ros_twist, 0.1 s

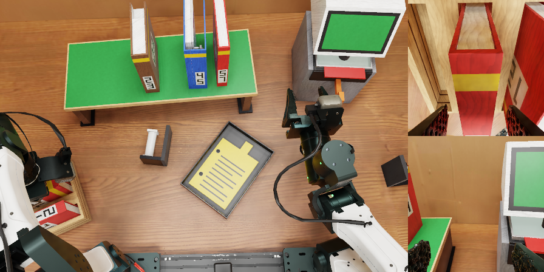R 344 -193 253, 100 5 -1, 5 -100 1, 66. L 180 426 149, -11 24 -96, -93 -38 1, 46. Camera 16 22 931, 34 1 -94, -3 -100 -2

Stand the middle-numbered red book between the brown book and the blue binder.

right_twist: {linear: {x: 0.000, y: 0.000, z: 0.000}, angular: {x: 0.00, y: 0.00, z: 0.00}}
right_gripper: {position: 0.066}
left_twist: {linear: {x: -0.004, y: 0.001, z: -0.038}, angular: {x: 0.02, y: -0.01, z: 0.00}}
left_gripper: {position: 0.047}
